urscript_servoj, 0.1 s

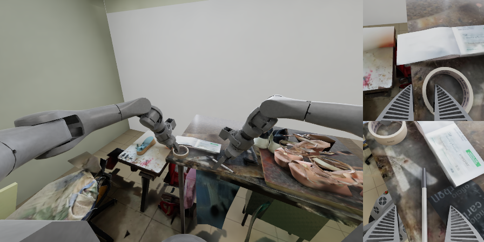R joints -9 -62 -83 -104 82 -64 0, 316 -190 19, 27 26 -93, 68 -74 0, 99. L joints 15 36 76 -81 -96 56 26, 432 69 22, 44 -24 -87, -48 -88 0, 42. Base. Camera -225 23 551, 89 0 -46, 0 -100 0
servoj([-0.1607, -1.0778, -1.4542, -1.8223, 1.4283, -1.1085, 0.0004]) # right
rq_move(45) # right
servoj([0.2583, 0.6269, 1.3216, -1.4080, -1.6739, 0.9814, 0.4536]) # left
rq_move(165) # left
set_base([0.000, 0.000, 0.0000])

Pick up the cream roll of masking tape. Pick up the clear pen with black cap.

servoj([-0.1607, -1.0769, -1.4542, -1.8223, 1.4283, -1.1085, 0.0004]) # right
rq_move(48) # right
rq_move(169) # left
set_base([0.000, 0.000, 0.0001])
